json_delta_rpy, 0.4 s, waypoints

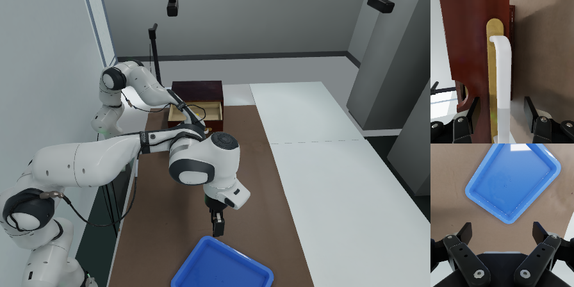R 546 -395 342, -8 -2 -100, 6 -100 1, 88. L 473 362 129, 4 94 -34, -1 -34 -94, 60. Camera 518 -905 1111, 5 76 -65, 100 -6 0

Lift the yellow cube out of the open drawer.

{"left": {"position": {"x": -0.5, "y": -40.5, "z": 49.7}, "rotation": {"roll": -7.0, "pitch": -5.6, "yaw": 9.9}, "grip": 1.00}}
